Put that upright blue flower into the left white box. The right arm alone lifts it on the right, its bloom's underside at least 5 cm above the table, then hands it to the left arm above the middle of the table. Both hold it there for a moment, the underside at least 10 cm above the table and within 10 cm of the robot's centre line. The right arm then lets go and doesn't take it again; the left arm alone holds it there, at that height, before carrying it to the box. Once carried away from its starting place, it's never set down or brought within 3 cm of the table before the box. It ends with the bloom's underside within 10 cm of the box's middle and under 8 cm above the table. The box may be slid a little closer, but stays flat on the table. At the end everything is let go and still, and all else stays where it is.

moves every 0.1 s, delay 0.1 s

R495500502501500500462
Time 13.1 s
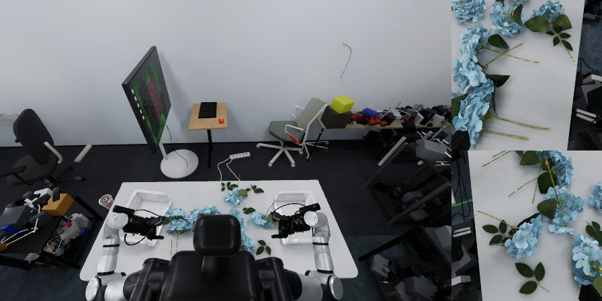C546 R567761351432572512525508597088e602733283 L409762350568573511527490404088e375733281

R491501503502501500462
R479502507505502500475e501499493
R470502510508502500494e499502492
R459504511510502499500
R450504516512503499500
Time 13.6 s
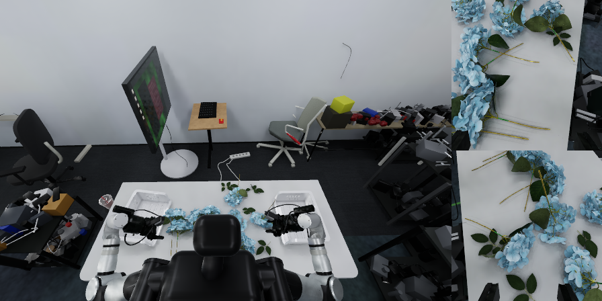C546 R555762356434571523529496596050e600736281 L409762350568573511527490404088e375733281

R444504516514503500500
R443504517515503500500
R449506515512502501500
R456508513509501501500
R469513511506501501500
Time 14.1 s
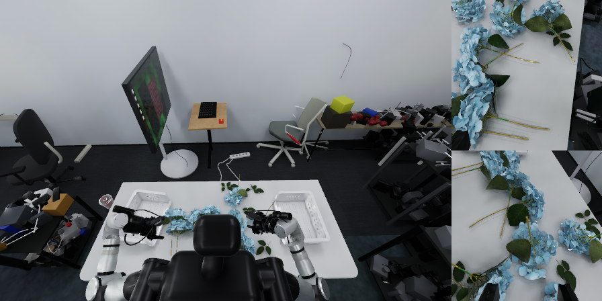C546 R531765364437565542535475590050e591745281 L409762350568573511527490404088e375733281

R477515509503500501500
R487513506e496503504
R491508504e501499502
R497505502
R499502501
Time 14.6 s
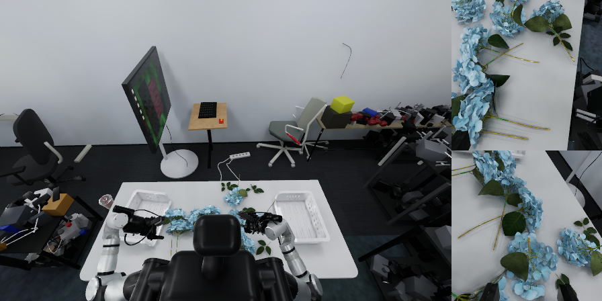C546 R524771367436563544535473590050e587749283 L409762350568573511527490404088e375733281

hold
hold
R497503503501500500500
R493506505
R485513509
R480517513
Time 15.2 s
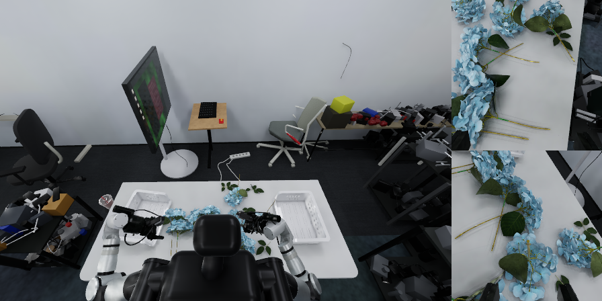C546 R522774369437563545535471589050e585750285 L409762350568573511527490404088e375733281

R477519515500499500500e491505516
R477519515e492504517
R481518513
R483515511
R487509508501499500500
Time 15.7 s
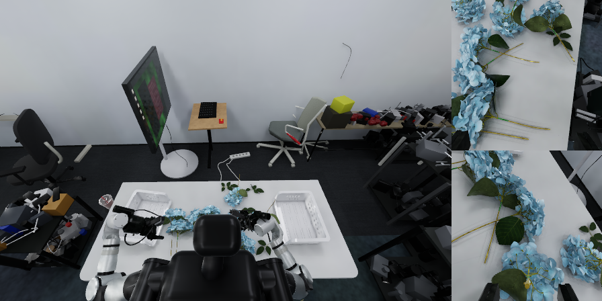C546 R512783376437563545534471589050e581753291 L409762350568573511527490404088e375733281

R490506505
R495503502e504497505
R498501501e506496503
hold
hold
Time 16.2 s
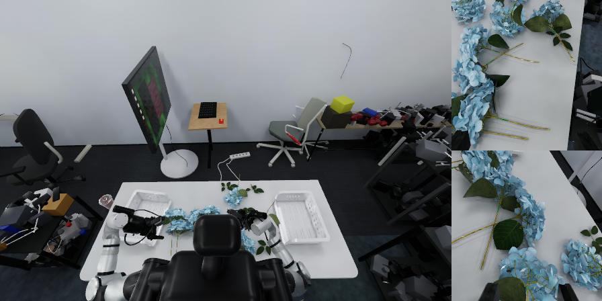C546 R510784378437563545533470589050e580753293 L409762350568573511527490404088e375733281

hold
hold
R499500499500500500460
R500500499500500500460
R500500500500500500463
R500500500500500500482
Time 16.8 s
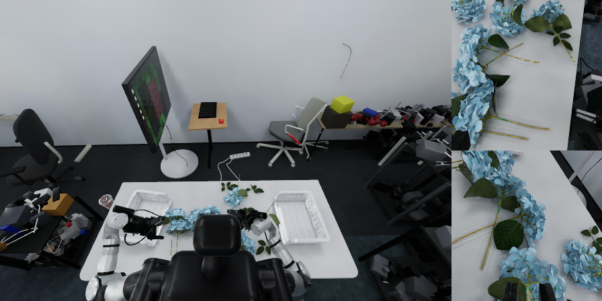C546 R510784378436563545533470589003e580753293 L409762350568573511527490404088e375733281

hold
hold
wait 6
R500494500
R500489500
R500477501
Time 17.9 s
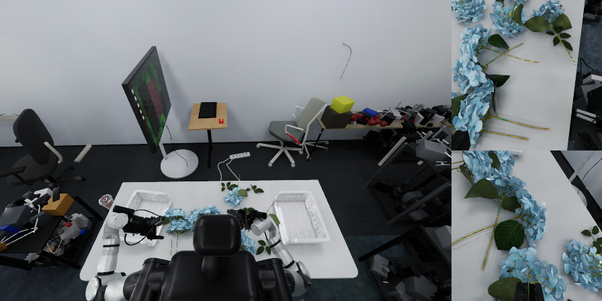C546 R509783377436563544533471590000e580752295 L409762350568573511527490404088e375733281

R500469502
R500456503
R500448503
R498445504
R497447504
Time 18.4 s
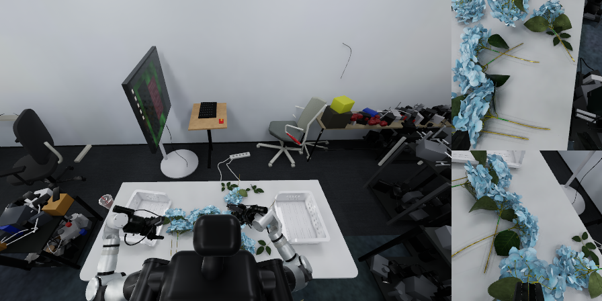C546 R509762377436563544534472590002e582748302 L409762350568573511527490404088e375733281

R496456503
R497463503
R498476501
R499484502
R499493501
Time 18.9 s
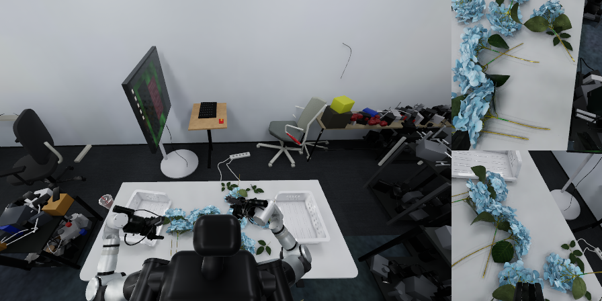C546 R508746378436563544533471590000e583743311 L409762350568573511527490404088e375733281

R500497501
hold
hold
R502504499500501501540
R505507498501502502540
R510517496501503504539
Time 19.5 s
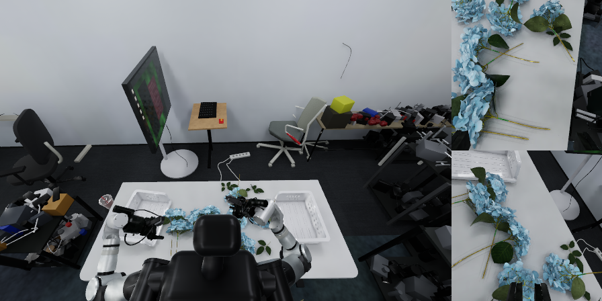C546 R508747378436562545534470589020e583743309 L409762350568573511527490404088e375733281

R513525494502504506520
R519536491502507509507
R523543489502508510500
R524544488500508510500
R522540489500508509500
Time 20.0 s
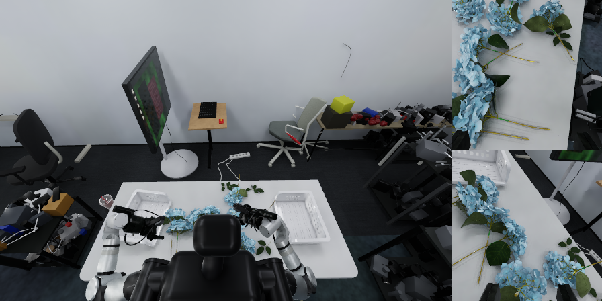C546 R517763374432549555547471583049e584751286 L409762350568573511527490404088e375733281

R518532492500507507500
R514526493500505506500
R509516496500503504500
R507512497499503502500e511491493
R503505499e512491498
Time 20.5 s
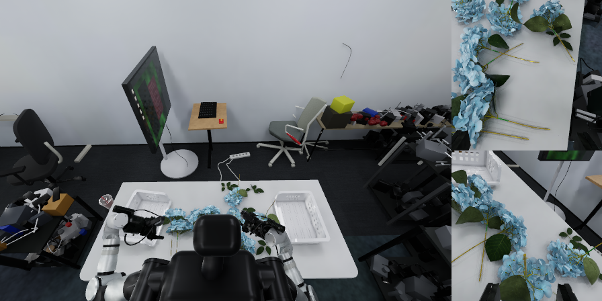C546 R523773372433541561556475579049e582752272 L409762350568573511527490404088e375733281

R501505497
hold
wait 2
R498503502
R495505505
R489509510e502501514
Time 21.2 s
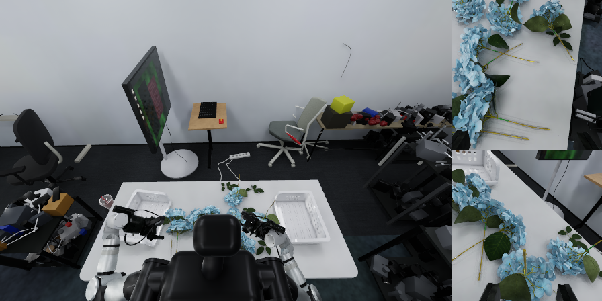C546 R522775372433543561556475579049e584751273 L409762350568573511527490404088e375733281

R484512514e501501519
R482515515
R481515516
R483512514
R485509512e499500518
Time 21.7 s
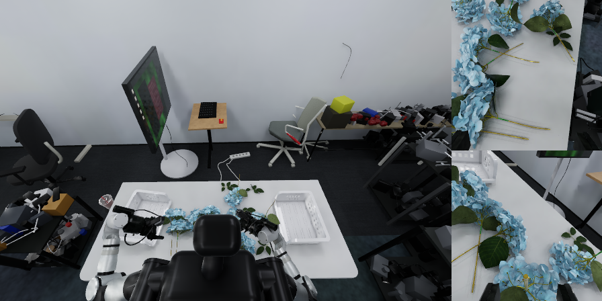C546 R515782379433543561556475579049e582753280 L409762350568573511527490404088e375733281

R490506509e505496515
R494505505
R497503503
R498500502
hold
